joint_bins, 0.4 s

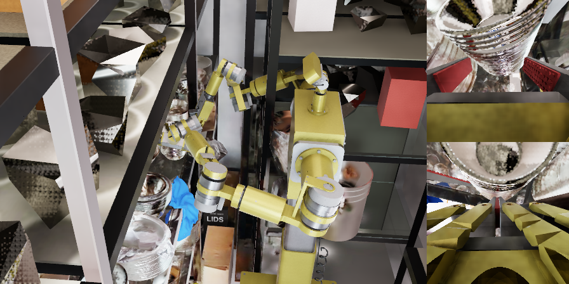R joints -29 82 -147 114 46 -120 -119, 493 -225 111, 37 6 -93, 28 -96 4, 0. L joints -10 100 12 -53 -120 39 37, 567 -154 87, 21 -71 -68, -97 -7 -23, 83. Camera 164 1489 1263, 11 -82 -56, -99 -14 0

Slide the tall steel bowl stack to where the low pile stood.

126 132 132 127 124 122 123 0 127 128 132 124 130 121 121 255
